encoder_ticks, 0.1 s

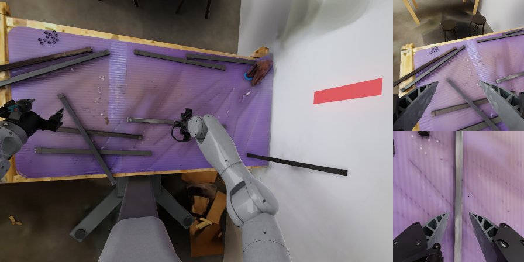R joints -69 -67 33 -45 -23 8 37, 339 -183 44, 11 17 -98, 99 -3 10, 39. L joints 96 -26 -53 -99 -62 20 11, 367 292 236, 56 -16 -81, -27 -96 1, 83. Camera 308 4 967, -1 -28 -96, 3 -96 28
1266,1290,2423,1541,1785,2144,2468,39,3140,1747,1444,921,1343,2277,2175,83

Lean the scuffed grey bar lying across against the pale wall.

1266,1288,2422,1537,1785,2146,2470,39,3140,1747,1444,921,1343,2277,2175,83
